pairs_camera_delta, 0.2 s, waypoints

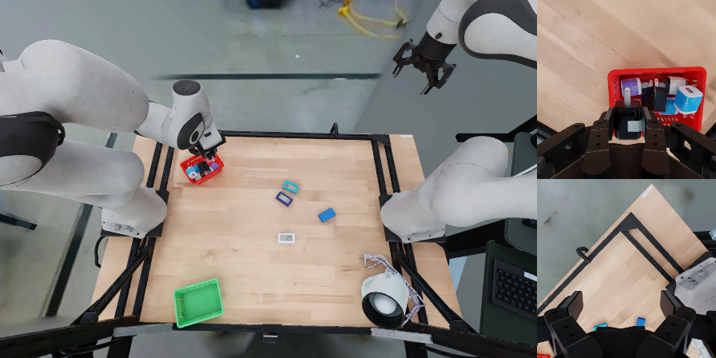R 405 -275 717, -1 41 91, 70 66 -28, 85. L -222 -101 938, -4 41 91, -82 50 -26, 30. Camera 930, 2 -41 -91

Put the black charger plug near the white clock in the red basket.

R: position x=-1 y=+0 z=+0 | L: position x=-8 y=+15 z=+27 rotation rx=-1.6 ry=-0.1 rz=-0.1 grip=-30
